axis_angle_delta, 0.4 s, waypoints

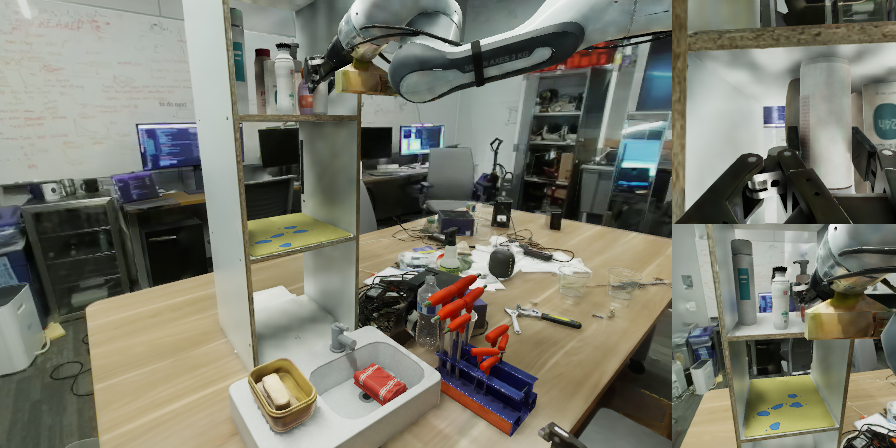R 777 -14 673, 90 -8 -42, 9 100 2, 36. Camera 73 432 596, 79 -55 -28, -57 -82 0

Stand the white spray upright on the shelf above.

position: 0.8 0.2 -1.4; rotation: -0.87 0.27 0.42 1.3; gripper: 5.0
